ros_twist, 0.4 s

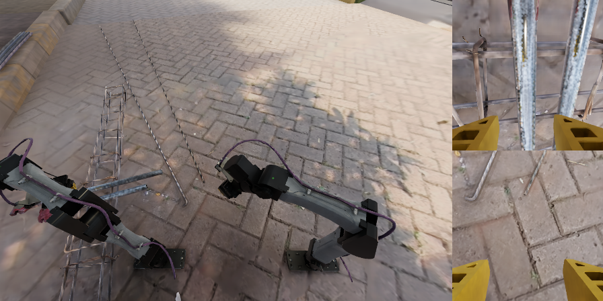R 224 37 246, 47 44 -76, 75 -66 8, 51. L 162 620 219, 14 6 -99, 92 35 16, 36. Camera -114 43 853, 63 0 -78, 1 -100 0

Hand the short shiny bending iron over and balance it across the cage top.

finished: true
